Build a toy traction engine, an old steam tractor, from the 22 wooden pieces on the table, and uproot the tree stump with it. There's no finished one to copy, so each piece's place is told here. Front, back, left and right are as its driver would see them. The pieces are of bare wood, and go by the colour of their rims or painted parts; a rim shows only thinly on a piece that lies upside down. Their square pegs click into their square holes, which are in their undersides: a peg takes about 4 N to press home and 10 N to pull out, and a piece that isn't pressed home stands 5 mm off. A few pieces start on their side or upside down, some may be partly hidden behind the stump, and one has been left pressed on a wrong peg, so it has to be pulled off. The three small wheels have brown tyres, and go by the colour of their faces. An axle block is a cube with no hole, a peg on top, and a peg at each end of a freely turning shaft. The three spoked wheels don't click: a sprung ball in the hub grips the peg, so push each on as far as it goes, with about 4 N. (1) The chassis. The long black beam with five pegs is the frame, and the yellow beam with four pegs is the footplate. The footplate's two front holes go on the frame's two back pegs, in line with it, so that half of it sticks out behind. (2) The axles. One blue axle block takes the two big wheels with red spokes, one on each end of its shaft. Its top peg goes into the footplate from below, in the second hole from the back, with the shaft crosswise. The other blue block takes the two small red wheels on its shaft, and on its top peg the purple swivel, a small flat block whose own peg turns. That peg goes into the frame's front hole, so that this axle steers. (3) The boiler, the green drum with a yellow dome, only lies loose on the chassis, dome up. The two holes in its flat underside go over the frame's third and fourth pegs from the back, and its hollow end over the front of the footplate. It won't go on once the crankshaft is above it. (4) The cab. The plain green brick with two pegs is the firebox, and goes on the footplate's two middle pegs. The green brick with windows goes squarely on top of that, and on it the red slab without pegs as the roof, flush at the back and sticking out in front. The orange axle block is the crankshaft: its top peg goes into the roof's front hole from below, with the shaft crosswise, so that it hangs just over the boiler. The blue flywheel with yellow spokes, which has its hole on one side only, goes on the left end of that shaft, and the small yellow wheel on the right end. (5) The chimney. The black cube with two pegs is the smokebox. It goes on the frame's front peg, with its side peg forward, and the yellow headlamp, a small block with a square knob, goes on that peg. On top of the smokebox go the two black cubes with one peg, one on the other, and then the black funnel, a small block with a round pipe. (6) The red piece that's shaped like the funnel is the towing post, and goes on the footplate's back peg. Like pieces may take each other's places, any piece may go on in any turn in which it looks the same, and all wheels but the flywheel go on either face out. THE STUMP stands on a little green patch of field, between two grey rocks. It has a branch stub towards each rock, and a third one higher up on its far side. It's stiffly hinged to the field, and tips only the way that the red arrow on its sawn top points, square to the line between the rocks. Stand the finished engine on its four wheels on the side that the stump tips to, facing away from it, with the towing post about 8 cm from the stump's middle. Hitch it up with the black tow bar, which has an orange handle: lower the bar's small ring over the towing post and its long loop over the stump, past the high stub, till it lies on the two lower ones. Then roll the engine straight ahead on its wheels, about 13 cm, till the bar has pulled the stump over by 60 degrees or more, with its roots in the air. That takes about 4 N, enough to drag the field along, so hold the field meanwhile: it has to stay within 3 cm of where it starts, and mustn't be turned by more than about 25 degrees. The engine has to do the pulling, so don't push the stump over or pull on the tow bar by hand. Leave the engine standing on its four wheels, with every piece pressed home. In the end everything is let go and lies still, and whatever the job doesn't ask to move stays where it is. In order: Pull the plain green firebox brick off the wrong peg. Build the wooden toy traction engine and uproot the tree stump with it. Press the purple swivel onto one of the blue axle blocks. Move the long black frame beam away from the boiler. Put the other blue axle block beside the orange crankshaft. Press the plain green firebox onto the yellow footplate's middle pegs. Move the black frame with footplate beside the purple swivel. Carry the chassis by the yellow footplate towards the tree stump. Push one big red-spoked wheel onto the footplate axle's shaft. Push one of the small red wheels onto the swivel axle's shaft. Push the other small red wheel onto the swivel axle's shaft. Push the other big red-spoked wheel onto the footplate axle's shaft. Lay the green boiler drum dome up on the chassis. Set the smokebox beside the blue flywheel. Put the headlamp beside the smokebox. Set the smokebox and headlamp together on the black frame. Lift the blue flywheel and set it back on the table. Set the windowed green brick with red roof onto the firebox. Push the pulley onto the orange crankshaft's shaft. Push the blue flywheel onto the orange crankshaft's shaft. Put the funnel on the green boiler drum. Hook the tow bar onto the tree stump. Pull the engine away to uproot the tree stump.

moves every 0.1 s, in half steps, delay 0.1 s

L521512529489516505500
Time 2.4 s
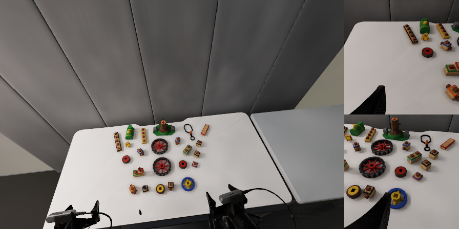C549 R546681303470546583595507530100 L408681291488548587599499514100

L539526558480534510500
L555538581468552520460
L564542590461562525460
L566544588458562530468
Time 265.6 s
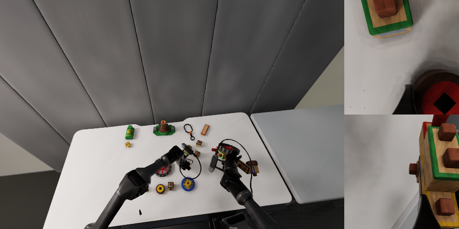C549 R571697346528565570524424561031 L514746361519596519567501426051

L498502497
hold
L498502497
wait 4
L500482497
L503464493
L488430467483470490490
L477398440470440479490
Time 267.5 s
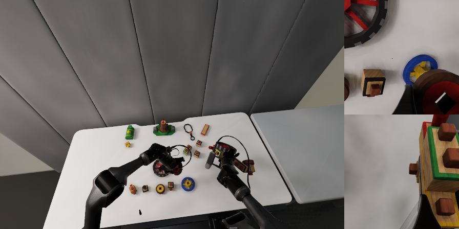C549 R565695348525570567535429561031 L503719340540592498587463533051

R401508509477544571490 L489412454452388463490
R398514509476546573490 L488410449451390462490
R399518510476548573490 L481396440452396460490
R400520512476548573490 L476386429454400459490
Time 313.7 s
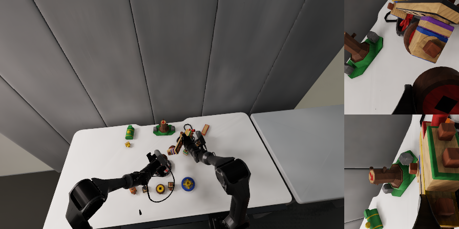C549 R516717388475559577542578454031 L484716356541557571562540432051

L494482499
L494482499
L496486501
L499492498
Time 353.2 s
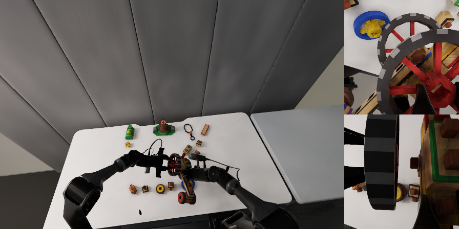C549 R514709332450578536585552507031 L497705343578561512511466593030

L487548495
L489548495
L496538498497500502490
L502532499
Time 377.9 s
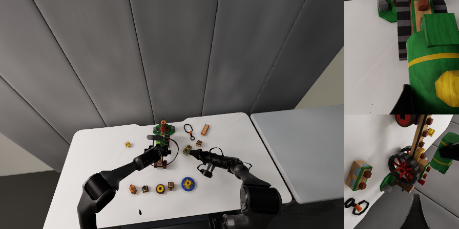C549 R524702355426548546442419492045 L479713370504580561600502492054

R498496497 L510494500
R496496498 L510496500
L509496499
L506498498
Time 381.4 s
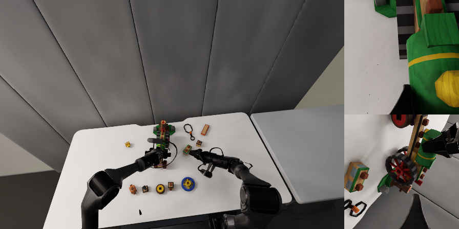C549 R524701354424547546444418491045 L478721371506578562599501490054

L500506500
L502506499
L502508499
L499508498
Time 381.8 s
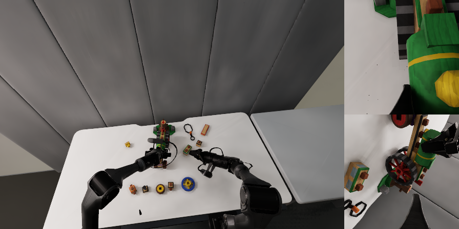C549 R524701354424547546444418491045 L479722372506578563599501490054

L499508498498500501490
L499510498
L499512498
L499516498
L500518497
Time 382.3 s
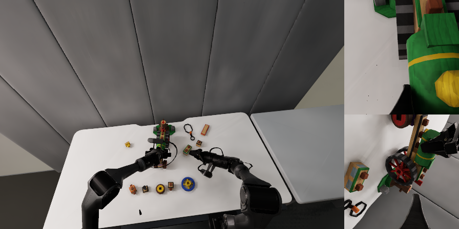C549 R524701354424547546444418491045 L479722372506578563599501490054

L499518498
L499514498
L498514497
L499512496
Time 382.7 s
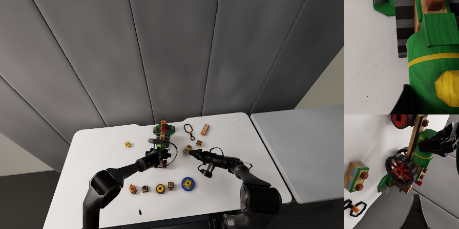C549 R524701354424547546444418491045 L479724372506578563599501490054

L497510495
L498506497
L498506497
L498506497
L498506497
L498504497
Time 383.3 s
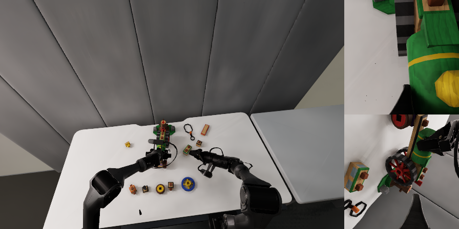C549 R524701354424547546444418491045 L479725372506578562599501490054

L499504498
hold
hold
hold
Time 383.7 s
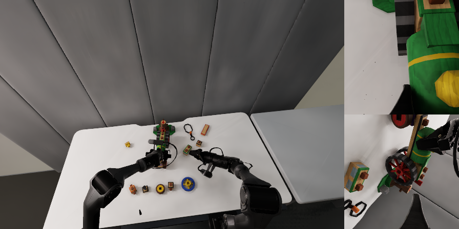C549 R524701354424547546444418491045 L479725371506578562599501489054

hold
L500498500500500500516
L500498500500500500516
L500500500500500500513
L500500500
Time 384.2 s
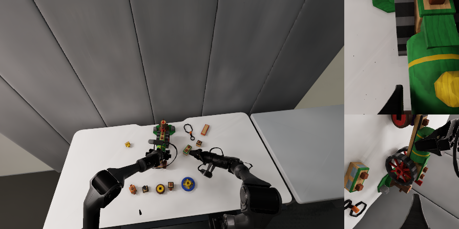C549 R524701354424547546444418491045 L479725371506578562599501489068

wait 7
L499486488
L500474476
L501468470
L502462469
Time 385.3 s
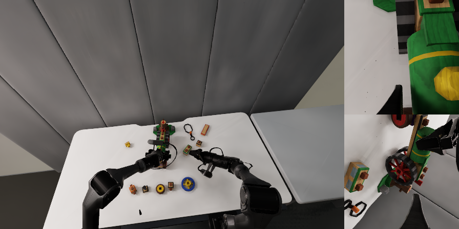C549 R524701354424547546444418491045 L479724370506578562599501489069

L501470477
L500480483
L497484490
L497482492
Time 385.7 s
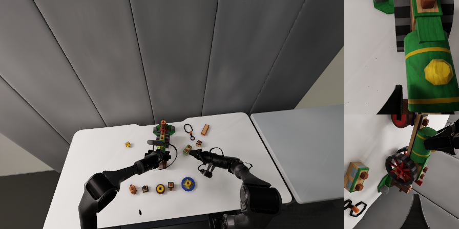C549 R524701354424547546444418491045 L479720367506578562599501489069

R485518489483520504500 L487462499502496499500
R467534477467542509500 L479442505506494498500
R463544472448566513500 L463416517514488495500
R470540475437582515500 L447398526519482492500
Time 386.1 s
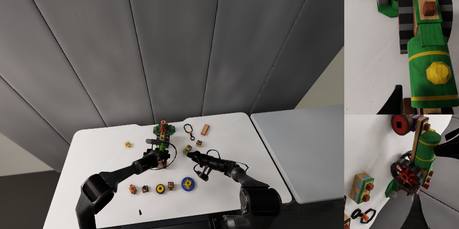C549 R519705351429551549446416507045 L477715368506577564600500491069

R479534481431592517500 L434394535523476488500
R482530481427594515500 L423400540527472486500
R484530482430600513500 L412416546530468484500
R482524486437604511500 L404432549530468484500
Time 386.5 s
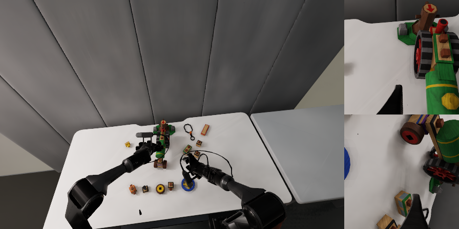C549 R513712347451568555467428561045 L467699374502568573600494503069

R481526484445610509500 L417462542524472485500
R483532480451612508500 L432486536516478488500
R483532476454612508500 L465496520510490493500
R483530473455612510500 L487496509505496497500
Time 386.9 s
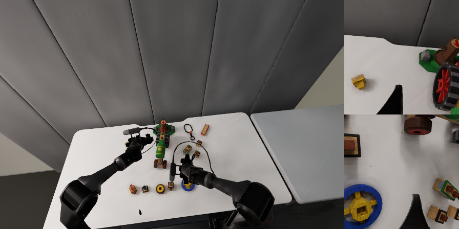C549 R509717344480583552515451586045 L453694381493559581598487518069

R481530470454610511500
R478530466450610513500
R474532464448606513500
R470532462446606514500
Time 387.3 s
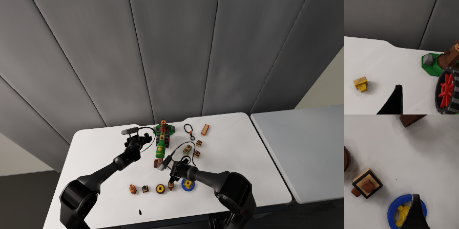C549 R504723340501594533568475569045 L451694381492558581597486519069

R465536458444604515500
R461536456444604515500
R460536457452588512500
R458534459460570509500
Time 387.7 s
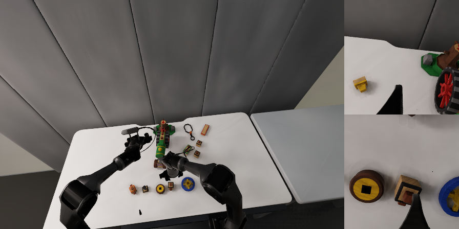C549 R497730333504600502597496523045 L452694381492558581597486519069

R471520474475542506500
R486506488487520502500
R499496498496506501500
R503494500
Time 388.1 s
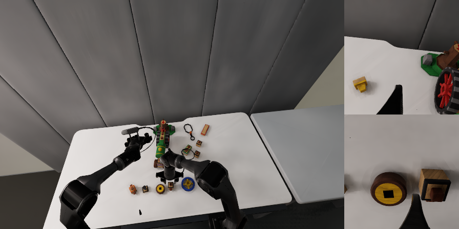C549 R493734329500599488600500499045 L452694381493558581597486519069

R504494502
R504494502
R504494502
R501496502
R498496501
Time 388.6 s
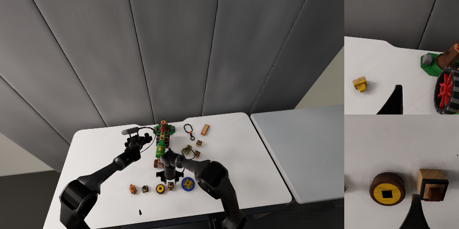C549 R493734329500599487600500498045 L452694381493558581597486519069

hold
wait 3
R498518497
R497536495501498502500
R497552492
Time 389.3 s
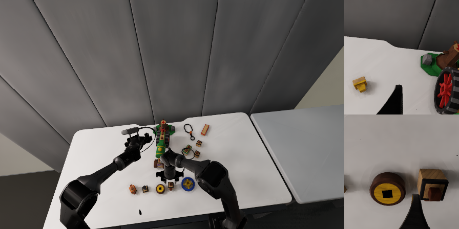C549 R493734329500599487600500498045 L452694381493558581597486519069

R499564491
R500558490
R499548491
R499532491
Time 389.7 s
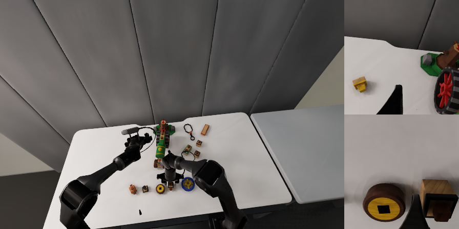C549 R493741329500599488600500498045 L452694381493558581597486519069

R499520491
R500514493
R501514492
R501514492
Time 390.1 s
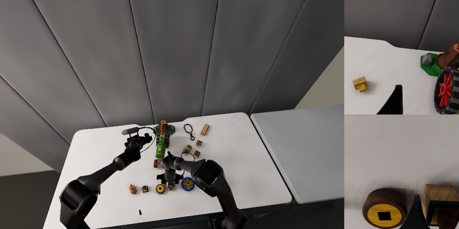C549 R493743329499599489600501498045 L452694381493558581597486519069

R501512492
R503510493499498498460
R500506497499498498460
R499504498500498500469
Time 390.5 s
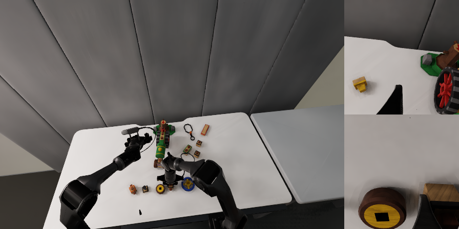C549 R493744328500599488600500499031 L452694381493558581597486519069

R500502500500498500470
R500502500500500500470
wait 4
R502484499 L488528504490510493500
R503466500 L474556509478520486500
R509432506498528504490 L464578511478528476484
R513396515499558508490 L459588512484530470484
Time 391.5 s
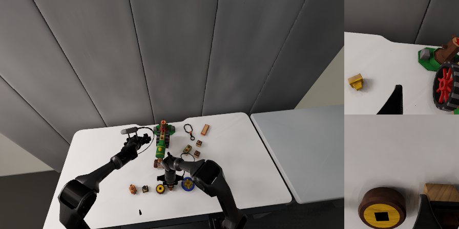C549 R493743328500599487600500499031 L450698382501563578598482513065

R515382521498586514490 L460592516503522463492
R519388523494602516490 L462592522520512459500
R521394519493608517490 L460584523530488469500
R521396519493610517490 L455572527534470483500
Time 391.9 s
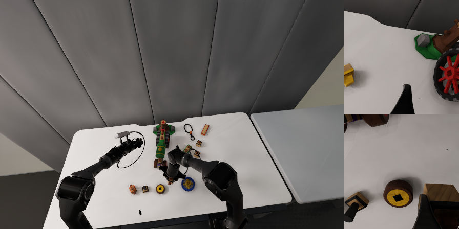C549 R495727331487599490590507457031 L443712384524560576592461502053

R519398516494590516490 L450558526530454504500
R520404515495572513490 L447552523522446517500
R516434508496542508490 L449552514509442530500
R511460502498522504490 L445556509502438538500
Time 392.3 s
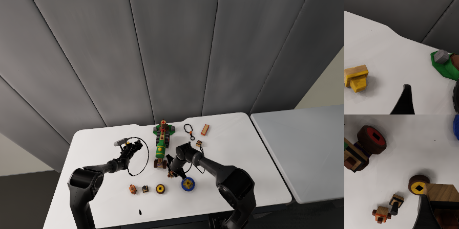C549 R497714334477597497559511420031 L438722387506547588590460516053

R506474501500508503490 L443562509488436545500
R504476502 L440566506480432551500
R504478502 L442570502472442547500
R504478502 L443572496467450540500
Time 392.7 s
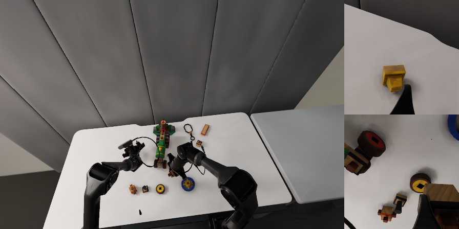C549 R498712334476597497555511417031 L431731390466547581587483547053

R502482503 L459550495476470525500
R500488503 L475528493487484512500
R500494503 L488512494495492506500
L493508497
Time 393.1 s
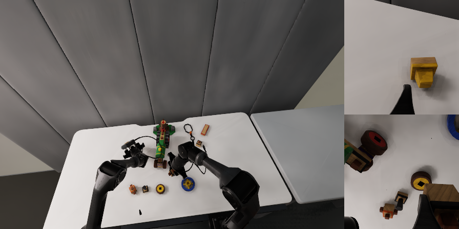C549 R498710334475597498554512417031 L426738390448550569580499561053

L493508497
L495510496
L495508496
L497504500
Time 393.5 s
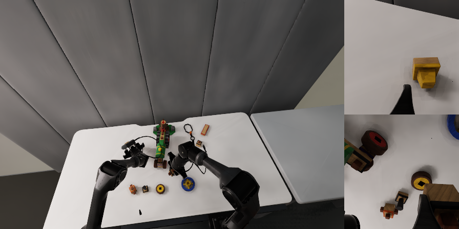C549 R498710335475597498554512417031 L425739390446550568579501562053

hold
hold
hold
hold
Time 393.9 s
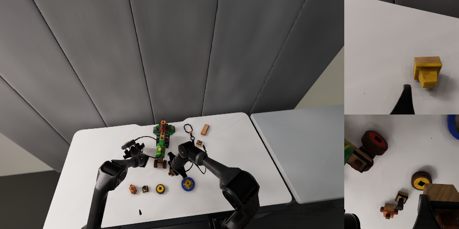C549 R498710335475597498554512417031 L425739390446549568578501562053

L488508511
L477518523
L468526535
L466528542499504498500
L472524537
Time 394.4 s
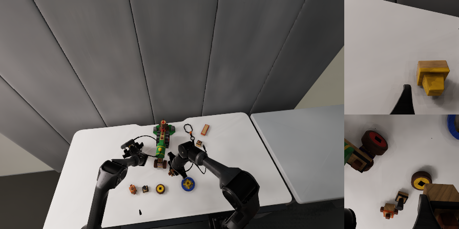C549 R498710335475597498554512417031 L422742393444549567577501563053

L480520531
L494512519
L501506512
L503502508
